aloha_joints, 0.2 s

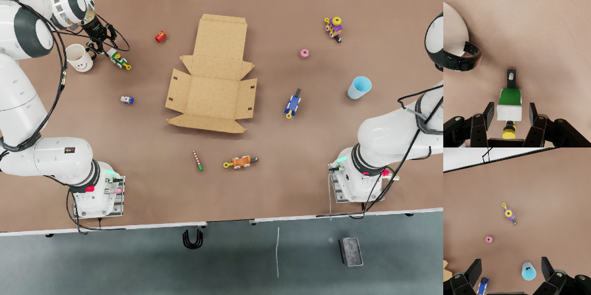R joints -6 3 1 -87 -1 93 7, 587 -575 483, 7 -4 -100, -18 -98 2, 88. L joints -2 32 1 -108 -15 129 -40, 590 491 62, -16 -20 -97, 76 -65 1, 56. Camera -255 16 1139, 31 0 -95, -6 -100 -1
[-0.029, 0.559, 0.021, -1.877, -0.268, 2.243, -0.690, 0.63, -0.109, 0.055, 0.026, -1.513, -0.025, 1.631, 0.119, 0.99]

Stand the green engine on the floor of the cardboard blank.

[-0.033, 0.549, 0.022, -1.901, -0.265, 2.258, -0.692, 0.62, -0.109, 0.055, 0.026, -1.513, -0.025, 1.631, 0.119, 1.00]
